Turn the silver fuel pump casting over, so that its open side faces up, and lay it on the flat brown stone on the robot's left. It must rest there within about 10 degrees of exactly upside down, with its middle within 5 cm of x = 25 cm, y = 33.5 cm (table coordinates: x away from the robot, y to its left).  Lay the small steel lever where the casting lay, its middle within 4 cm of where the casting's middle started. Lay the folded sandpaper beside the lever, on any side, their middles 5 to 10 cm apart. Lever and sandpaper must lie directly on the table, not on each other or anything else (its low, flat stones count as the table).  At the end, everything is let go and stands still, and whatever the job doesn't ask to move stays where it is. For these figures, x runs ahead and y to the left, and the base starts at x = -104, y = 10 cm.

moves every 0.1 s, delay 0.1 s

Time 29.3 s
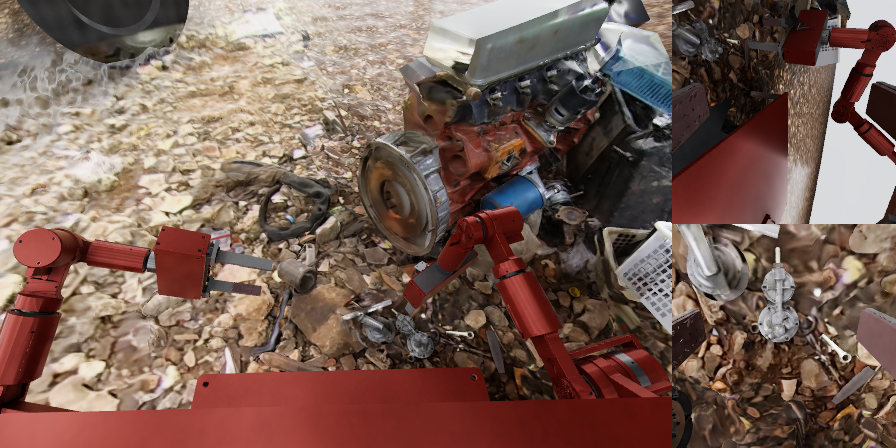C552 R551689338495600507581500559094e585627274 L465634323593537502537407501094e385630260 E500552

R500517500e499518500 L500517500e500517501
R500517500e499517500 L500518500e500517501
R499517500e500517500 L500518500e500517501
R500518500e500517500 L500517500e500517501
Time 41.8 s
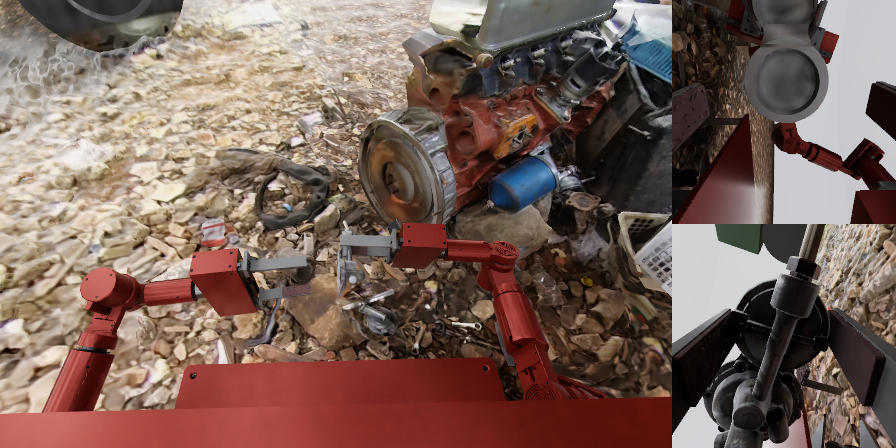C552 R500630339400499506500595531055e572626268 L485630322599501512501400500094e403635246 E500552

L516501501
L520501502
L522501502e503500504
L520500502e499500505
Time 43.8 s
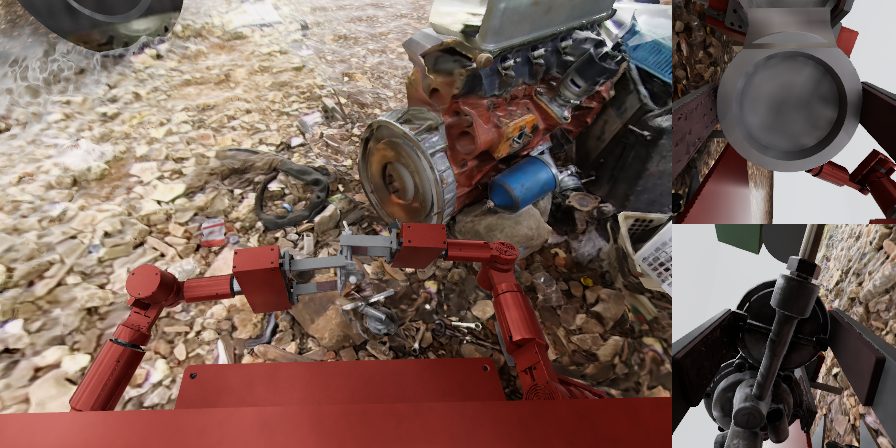C552 R500630339400499506500595531055e572626268 L501630323599500512500400500076e406635250 E500552

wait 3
R500501500500500500522
R500501500500500500522
R500500500500500500516
hold
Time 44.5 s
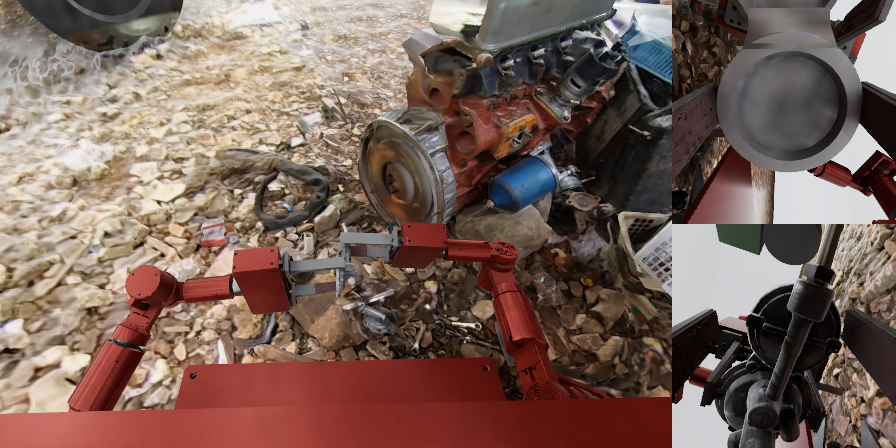C552 R500629339400498506500595530076e572626268 L501631323599502512502400501076e405635250 E500552

hold
hold
R507501500 L494500500
R514501500 L488500500
R527504500501499498500 L480505501500501503490
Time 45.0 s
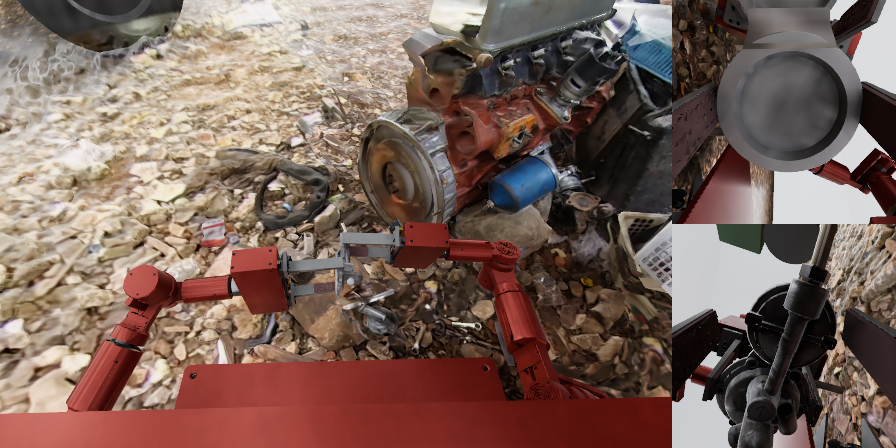C552 R502629339400498505500595530076e574626269 L500631323599501511501400501076e404635250 E500552

R536506499502498497500 L472510502501502507490
R539517498506494490495 L478518504503503513490
R539528497509490484495 L487526506503505518490
R537531497510489482495 L492527506503506519490
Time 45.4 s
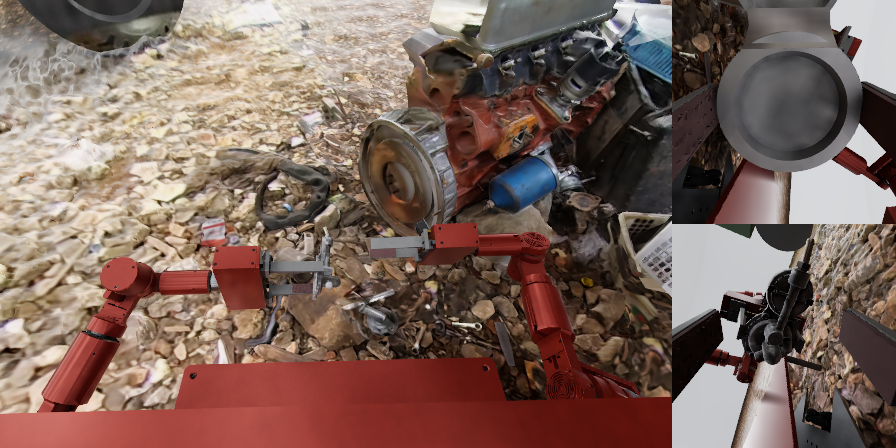C552 R517634338400508499507593537072e583626273 L490637324598516508516401499076e396633254 E500552

R534531497511489481500 L493527507504506519490
R533531497511489481495 L493527507504506519490
R533531497510489482495 L493527507504505519490
R533532497510488482494 L493527507504505519490
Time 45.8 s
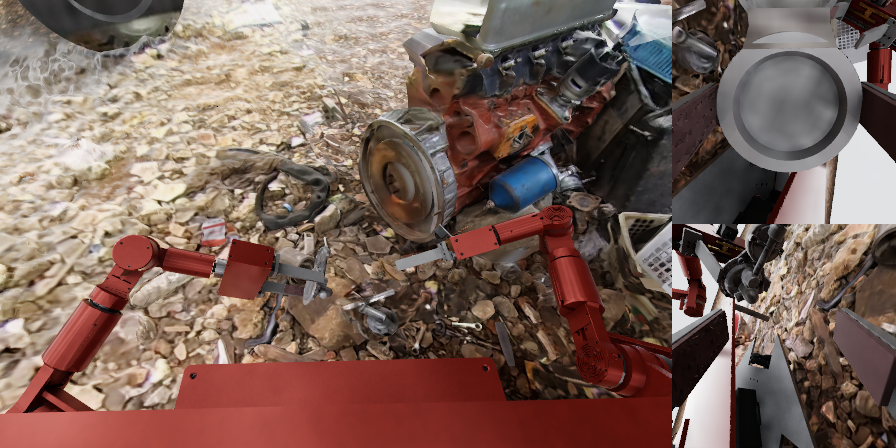C552 R532648337408537486524581554064e595622281 L487649327590544500544410492076e392629266 E500552

R533532496511488481500 L493527507504506519490
R533531497511489481495 L493526507503506519490
R533532496510489482500 L493526507503505520490
R533531497510488482495 L493526507504505519490
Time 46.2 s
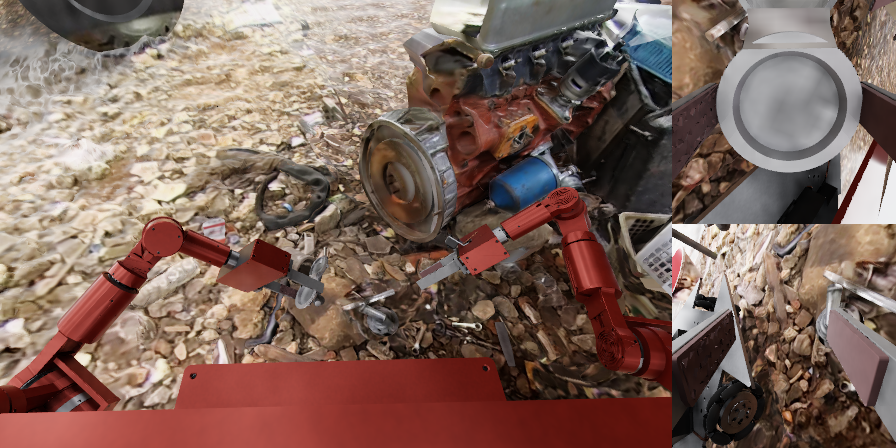C552 R546662335425563479532562571056e602619285 L483661329573568495567427484076e394624276 E500552

R534531497510488481500 L493526507504506519490
R534531497511489481494 L493526507504506519490
R533531496511489482495 L493525508504506519490
R533532496510488482495 L493525508503505519490
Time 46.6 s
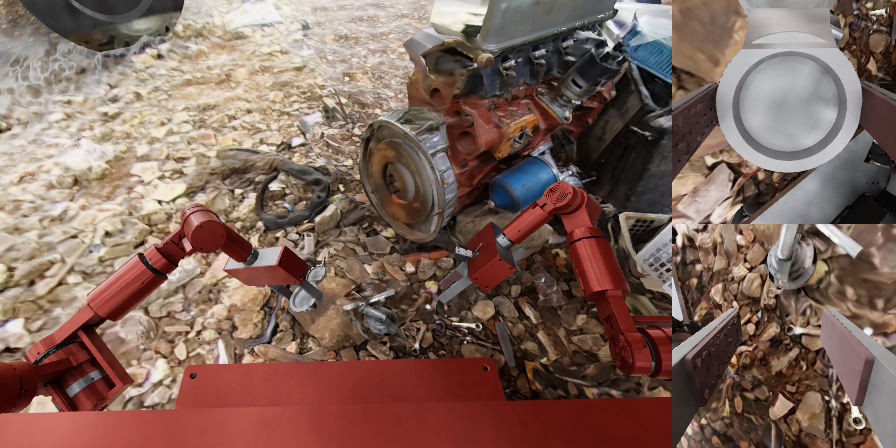C552 R560675334450584480532539586048e606620284 L480673332549587493583451474076e400618285 E500552

R534531496510488481500 L493525508503505519490
R534531497510488481495 L493525507504506519490
R533531497510488482495 L493525507504506519490
R532534496510489482494 L494531507503505517490
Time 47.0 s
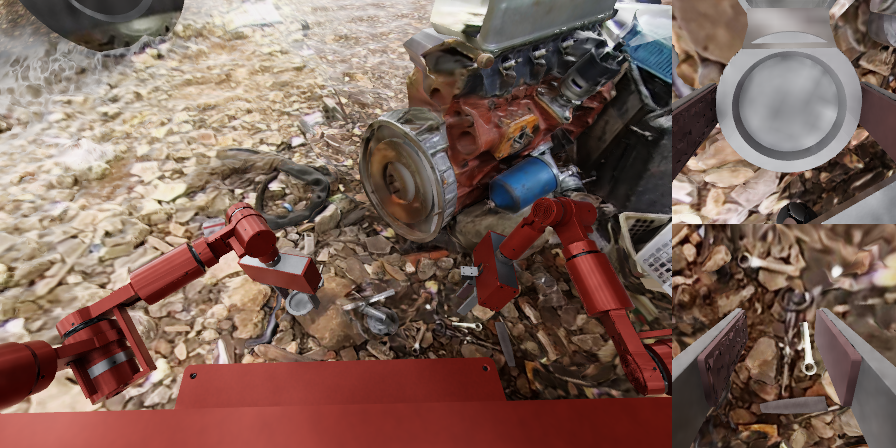C552 R575689333479597488523517596040e610623278 L476684334521598494591478464076e412612292 E500552

R531538496510490483495 L495537507503505515490
R520540497506493489500 L498536503502503509490
R509539498502497495500 L501532501501501503490e523500491
R503531499 L500525501e518501492
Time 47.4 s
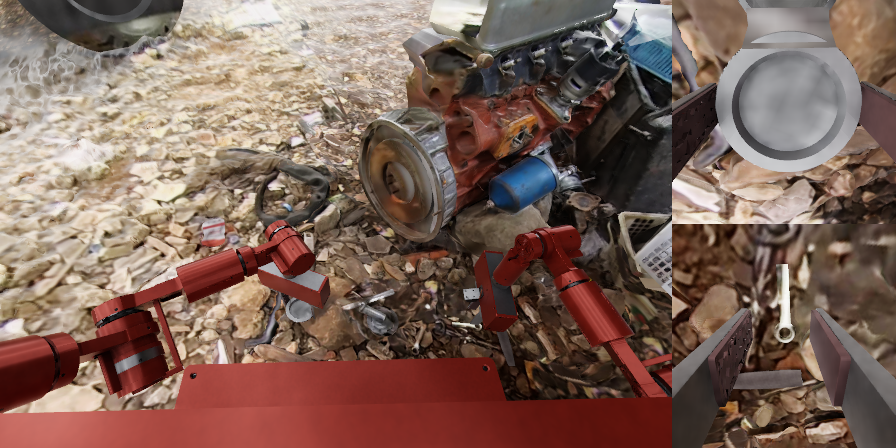C552 R586707333500600500513500599035e611627271 L474701336503600496591496458076e425608293 E500552

R501524499 L500520499
R500516500 L501513501
R500510500 L501508501
R500505500 L500503501
